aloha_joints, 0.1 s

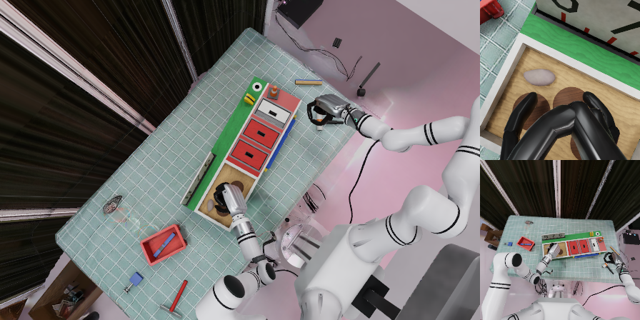R joints 8 -53 31 -121 -25 44 -23, 351 -355 138, 30 73 -61, 89 -45 -10, 0, tips -17 96 110, -40 96 142, -31 77 82, -45 76 74, -65 69 67. L joints -90 -98 12 -103 18 82 85, 432 68 113, 33 24 -91, 59 -81 0, 51, tips 23 89 127, 46 129 146, 39 79 96, 49 70 65, 58 73 48. Camera 351 26 1123, 10 -11 -99, -77 -63 -1
[-1.566, -1.710, 0.204, -1.800, 0.315, 1.423, 1.492, 0.51, 0.023, 0.089, 0.127, 0.046, 0.129, 0.146, 0.039, 0.079, 0.096, 0.049, 0.070, 0.065, 0.058, 0.073, 0.048, 0.141, -0.930, 0.535, -2.120, -0.428, 0.771, -0.395, 0.00, -0.017, 0.096, 0.110, -0.040, 0.096, 0.142, -0.031, 0.077, 0.082, -0.045, 0.076, 0.074, -0.065, 0.069, 0.067]

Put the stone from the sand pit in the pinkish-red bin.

[-1.566, -1.710, 0.204, -1.800, 0.315, 1.423, 1.492, 0.49, 0.023, 0.088, 0.127, 0.046, 0.130, 0.146, 0.039, 0.079, 0.096, 0.049, 0.070, 0.065, 0.058, 0.073, 0.048, 0.035, -0.940, 0.563, -2.068, -0.732, 0.681, -0.335, 0.00, -0.017, 0.096, 0.110, -0.040, 0.096, 0.142, -0.031, 0.077, 0.082, -0.045, 0.076, 0.074, -0.065, 0.069, 0.067]
